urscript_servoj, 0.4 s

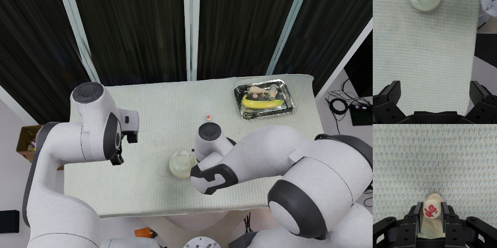R joints 11 3 21 -158 -2 161 86, 328 -41 69, 0 1 -100, -99 13 0, 22. L joints 0 -40 0 -153 0 113 44, 334 244 311, -1 0 -100, -100 0 1, 85. Camera -31 45 1164, 45 -2 -89, -8 -100 -2
servoj([0.1899, 0.0482, 0.3669, -2.7619, -0.0427, 2.8070, 1.5060]) # right
rq_move(189) # right
servoj([-0.0055, -0.6898, -0.0082, -2.6634, -0.0068, 1.9638, 0.7745]) # left
rq_move(0) # left

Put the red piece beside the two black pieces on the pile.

servoj([0.2001, 0.0519, 0.3732, -2.7570, -0.0473, 2.8039, 1.5270]) # right
rq_move(254) # right
